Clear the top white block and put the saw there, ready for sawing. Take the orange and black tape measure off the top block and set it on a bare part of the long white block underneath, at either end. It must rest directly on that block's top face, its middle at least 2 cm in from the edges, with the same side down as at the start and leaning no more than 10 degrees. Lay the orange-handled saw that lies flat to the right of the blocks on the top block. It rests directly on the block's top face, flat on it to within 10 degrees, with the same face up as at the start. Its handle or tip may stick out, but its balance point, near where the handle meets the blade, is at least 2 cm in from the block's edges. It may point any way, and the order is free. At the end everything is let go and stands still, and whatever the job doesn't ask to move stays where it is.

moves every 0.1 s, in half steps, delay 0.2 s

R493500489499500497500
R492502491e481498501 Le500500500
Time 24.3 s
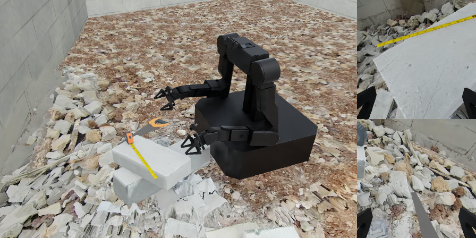C534 R466766680411533468458469585099e570764741 L508769570412535467478531592100e627765593

R484496479498500495500
R489500482e470496504 Le501500498
R473498466499498490500
R462506449498496483500
R458498453498498487500
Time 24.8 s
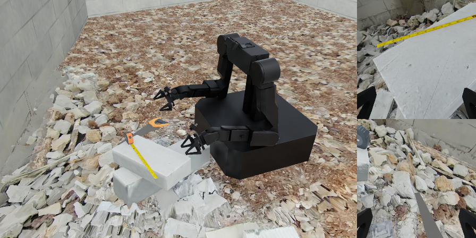C534 R465766676413537468457473586099e566765739 L508769570412535467478531592100e627765593

R460498450497500485500
R466510435495498476500
R457504425494498478500
R454498426495500481500
R461506427495498476500
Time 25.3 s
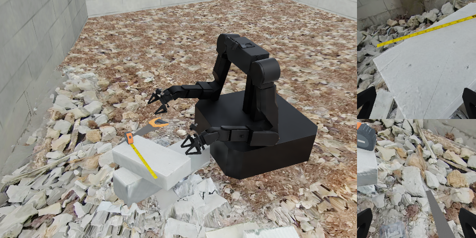C534 R457766665420549466452481585099e553764730 L508769570412535467478531592100e627765593

R463510427495498476500
R462506428497498477500
R468506422495498476500
R470506423495498476500
R474506421496498475500
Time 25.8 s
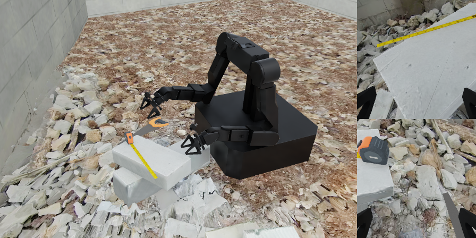C534 R448766649430561463448493585099e539761714 L508769570412535467478531592100e627765593

R470508423496498475500
R472506424495498476500
R483506453497498485500
R487508463499498486500e464472482
R486512467500500484500e463470484
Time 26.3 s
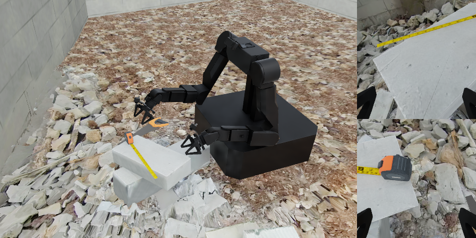C534 R441766632443571459446505584099e527754700 L508769570412535467478531592100e627765593

R481504464502498488500
R482498471499500490500
R492504470499500490500
R497506473499500490500
R495502476498500492500e476478493
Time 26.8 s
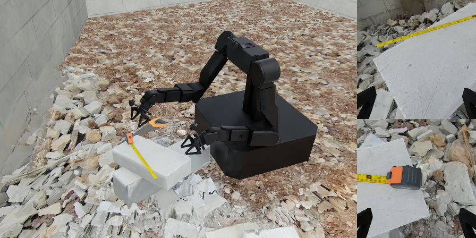C534 R438766626450576458447511584099e520748696 L508769570412535467478531592100e627765593

R493498480499500493500e474476497
R490500485504498498500
R486500492500502496500
R491504492
R492502498
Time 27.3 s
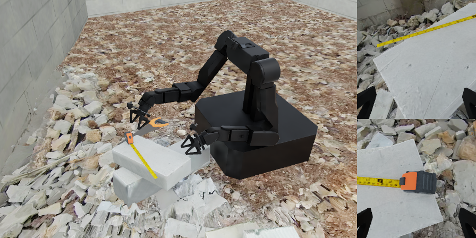C534 R438767620455578456446516583099e517744693 L508769570412535467478531592100e627765593

R494498499e489490503
R496498500e489490503
R493498501
R491498504
R493498505
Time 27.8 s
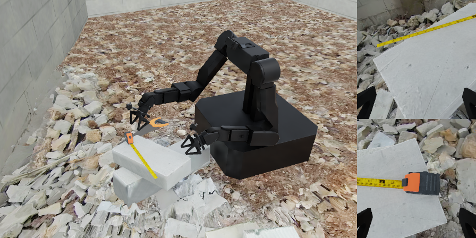C534 R438767618456578455447518583099e516743692 L508769570412535467478531592100e627765593

R493498505
R495500504
R497502505
R498502503
hold
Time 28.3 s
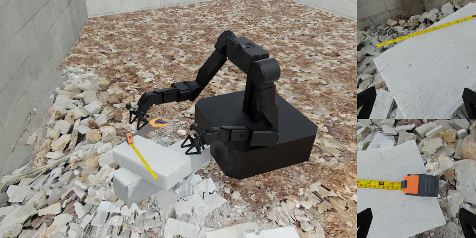C534 R437767618456578456447517583099e515743692 L508769570412535467478531592100e627765593

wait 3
R496510495503502499500
R492520491503504499500
R486540480504506500500
R486552472504506500500
R496550470505504496500
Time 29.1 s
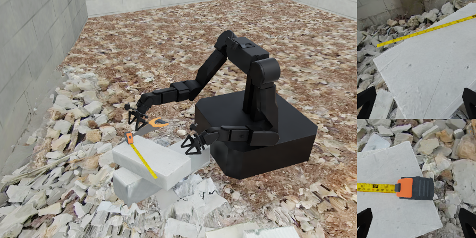C534 R434769619453578458450516585099e514741692 L508769570412535467478531592100e627765593

R505540464503500495500
R500530468e483472477
R500526472e481470480
R500524479
R503520486
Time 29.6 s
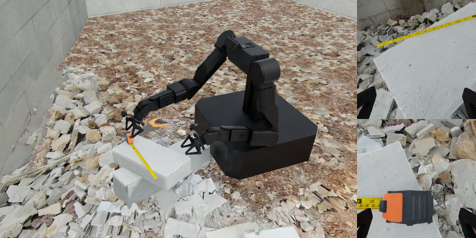C534 R429778616452579461454515587099e510736687 L508769570412535467478531592100e627765593

R509518480
R509512473
R508510470
R510508471
R511510472
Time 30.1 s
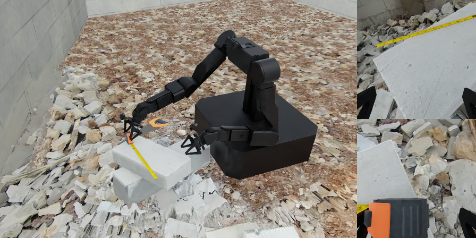C534 R427782616451579463454513588099e507731686 L508769570412535467478531592100e627765593

R512510475
R514504476499498497460
R514500476497498498460
R514498476497498498460
R513500482498498499460
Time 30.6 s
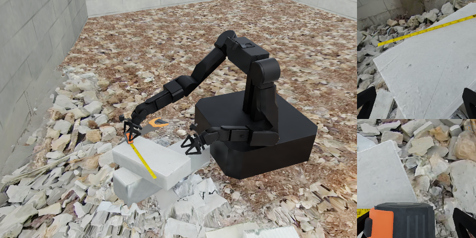C534 R426784615452579463454513588076e506728683 L508769570412535467478531592100e627765593

R513500482499498497460
R512500484498498499460e498494495
R511500485498498499460
R508502491503494502490
R503502499
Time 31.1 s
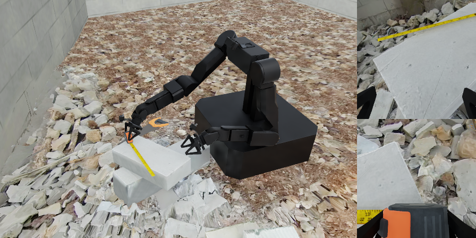C534 R427783613452579462455515588060e506728683 L508769570412535467478531592100e627765593

R504502498
R503502499
hold
hold
hold
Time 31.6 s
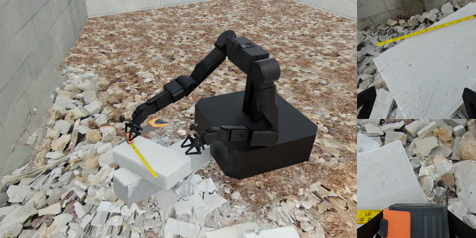C534 R427783612452579462453513587060e505728682 L508769570412535467478531592100e627765593

hold
R502490501
R504478500
R513454501
R524438502497498505490
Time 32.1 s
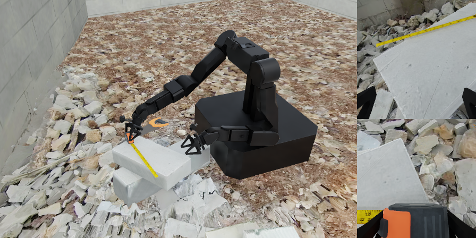C534 R429783612454581463453514587060e506728683 L508769570412535467478531592100e627765593

R538438501494494510490
R545450514495496513490
R547464518496496511490
R557476514497494510490e527542545
R557476514499494511490e524536543
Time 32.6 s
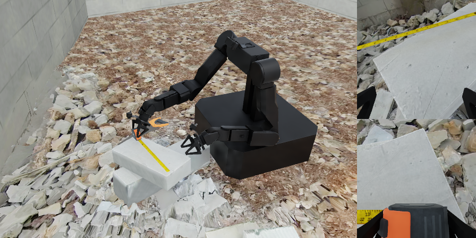C534 R441776611457581460450515585060e513739688 L508769570412535467478531592100e627765593

R560474516499494511490
R539480513498498508490
R542484510498496508490
R550486517499496506490
R565482516498494508490
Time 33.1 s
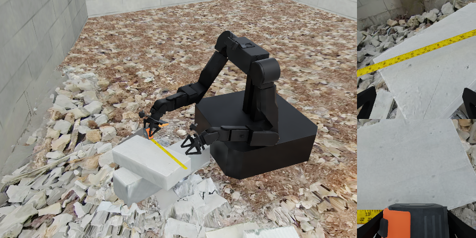C534 R457775612458580458445515583060e521749695 L508769570412535467478531592100e627765593

R546492517499496506490
R542502515499498506490
R545510518499498506490e522520533
R557514516498496508490e529522537
R559534517
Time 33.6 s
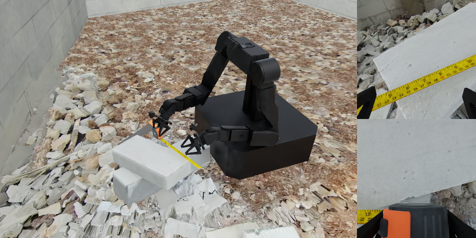C534 R471775613458579456442514580060e528755700 L508769570412535467478531592100e627765593

R553542516
R548542516500500504490
R532526513
R530528512
R527532513499500506490
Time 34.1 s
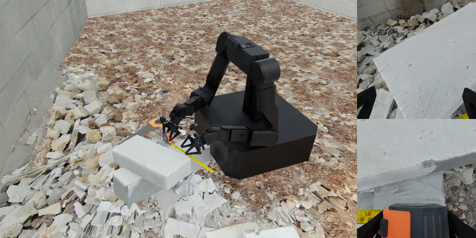C534 R485786614459579454439514578060e537760705 L508769570412535467478531592100e627765593

R534538512
R532536513
R514530512
R501526510
R500528512e499500511
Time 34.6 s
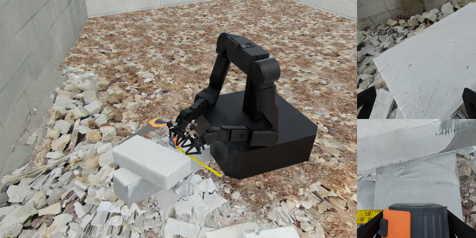C534 R493794614459578453438514578060e544763707 L508769570412535467478531592100e627765593

R506534515e499500513
R506530515
R497526521
R495526520
R496528519
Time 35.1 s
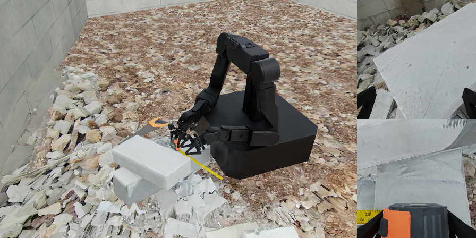C534 R495797613457577452438514577060e544764707 L508769570412535467478531592100e627765593

R495526518
R496520516
R496516516
R494510515
R495508513
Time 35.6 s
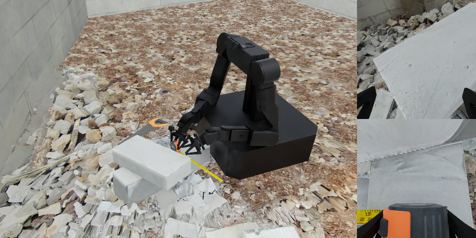C534 R495800614457577453438513578060e545764707 L508769570412535467478531592100e627765593

R495508513
R494508515
R495508513
R496506511
R497502505
hold
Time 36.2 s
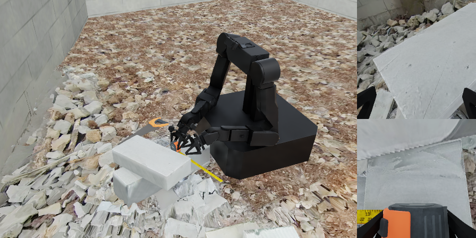C534 R495802615457577453439513578060e545764708 L508769570412535467478531592100e627765593

hold
R496504502
R496510502
R497514505
R500516504
R499516502
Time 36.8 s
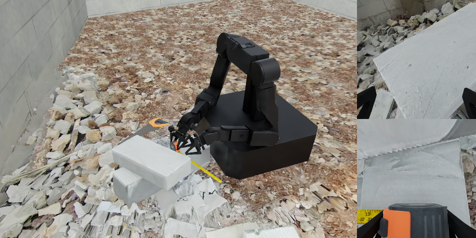C534 R494802615456577453439512578060e545764708 L508769570412535467478531592100e627765593

R499514502
R499514502
R500516500
R500500500500500500490
R500500500
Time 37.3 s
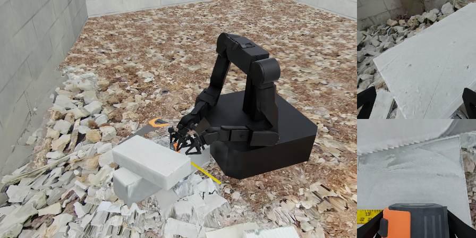C534 R494805616456577453439512578060e545764708 L508769570412535467478531592100e627765593

hold
hold
R501500498500500500540
R501500498500500500540
R501500498500500500536
R501500498500500500516
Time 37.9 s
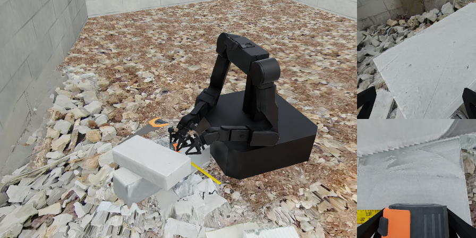C534 R494805615456576453438512578074e545764708 L508769570412535467478531592100e627765593

hold
hold
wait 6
R502490504
R504478505
R508448509
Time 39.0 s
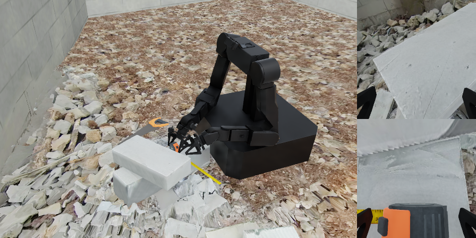C534 R494805616456577453439512578099e545764709 L508769570412535467478531592100e627765593

R514420512
R507418529495498504500
R501430542495496504500
R487462564
R477486574
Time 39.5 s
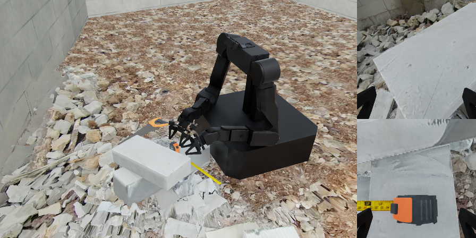C534 R495793620457577454439512578099e545764712 L508769570412535467478531592100e627765593

R475498573502500501500
R475500573
R475498569
R473502577500500500500
R481502554
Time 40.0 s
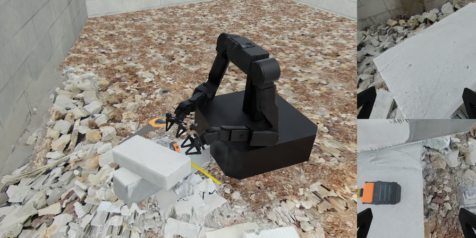C534 R489791635456577454437511577099e543762726 L508769570412535467478531592100e627765593

R480500551501500503500
R482500552
R472506578503500502500
R478504559
R481502549
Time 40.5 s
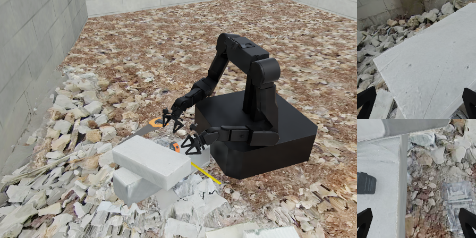C534 R484793648457577454436510576099e542758738 L508769570412535467478531592100e627765593

R483504555498496499500
R471510580
R474508566506502501500e508484539
R479512557e509488528
R482518561
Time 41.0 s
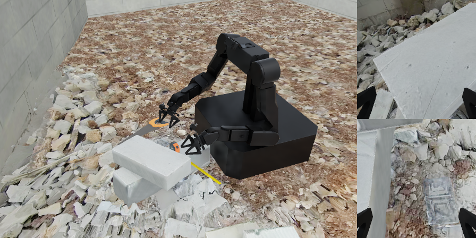C534 R477793662457577454435509576099e541753749 L508769570412535467478531592100e627765593

R477522577504502498500
R477518570508504498500
R482520564505502498500
R487524559
R479532587508502498500
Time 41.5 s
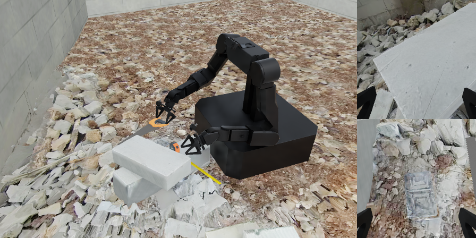C534 R473795673457577454434508575099e541749757 L508769570412535467478531592100e627765593

R477540597511502497500
R481538586505500498500
R486542586505502498500
R493532565506504497500
R493530565506502497500
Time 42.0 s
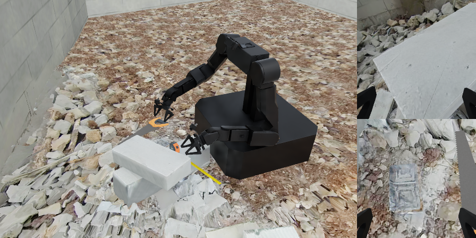C534 R468800688457578454432506573099e541744764 L508769570412535467478531592100e627765593

R491528564
R485538588508502498500
R489532572508504498500
R491530564505502498500
R491530564
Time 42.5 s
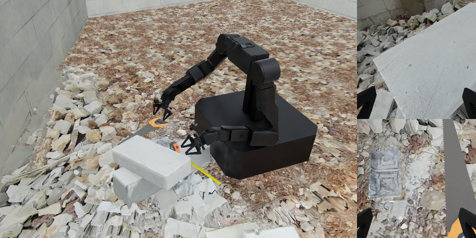C534 R465807702458579456432504573099e541739769 L508769570412535467478531592100e627765593

R484538590508502498500
R485526572508504498500
R486524561507502499500
R485526556
R479532573507500499500
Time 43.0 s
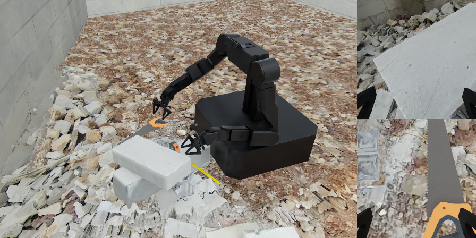C534 R464814715459580457431504573099e540736772 L508769570412535467478531592100e627765593

R474516563509504500500
R475512548506502501500
R481514530
R480518535e488504489
R484516528
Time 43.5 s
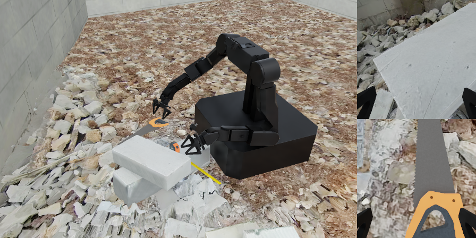C534 R463820725460581458430503571099e538735772 L508769570412535467478531592100e627765593

R481510521
R484508505
R486508497
R490510494
R491514495
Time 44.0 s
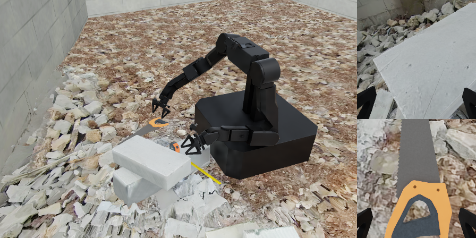C534 R461824733459582460431501572099e536735771 L508769570412535467478531592100e627765593

R491512495
R490506494
R492500491
R490498485
R490496485
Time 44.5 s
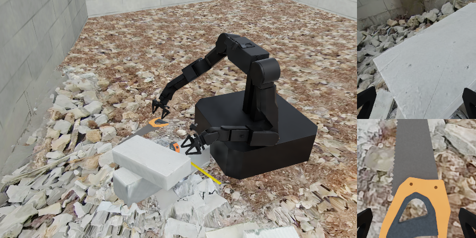C534 R461827735459582460431501572099e535735769 L508769570412535467478531592100e627765593

R490496485
R490496485
R493498487
R498500495
hold
hold
